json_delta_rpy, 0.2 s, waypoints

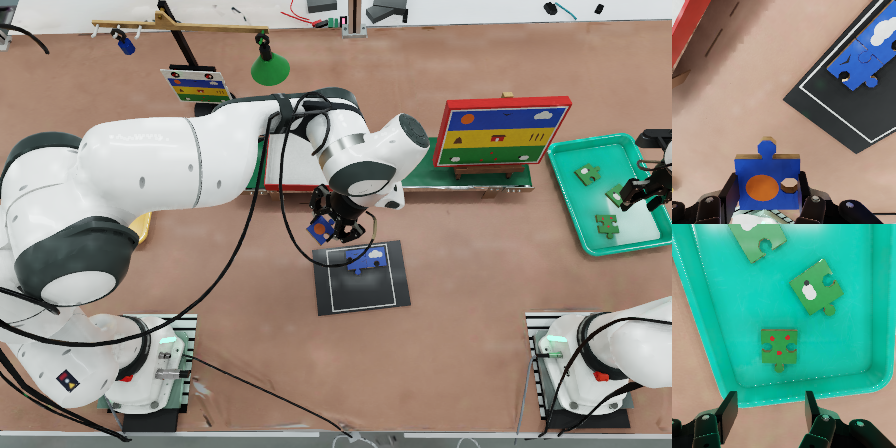R 305 -667 130, -21 1 -98, -2 -100 -1, 60. L 244 85 183, -18 47 -86, -73 -65 -20, 50. Camera -39 29 1042, 32 3 -95, -1 -100 -3

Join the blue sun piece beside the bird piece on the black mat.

{"right": {"position": {"x": 0.0, "y": 0.1, "z": 0.0}, "rotation": {"roll": -0.4, "pitch": 0.0, "yaw": -0.1}}, "left": {"position": {"x": -0.1, "y": -15.0, "z": -5.0}, "rotation": {"roll": 3.5, "pitch": 5.0, "yaw": -11.8}, "grip": 0.11}}
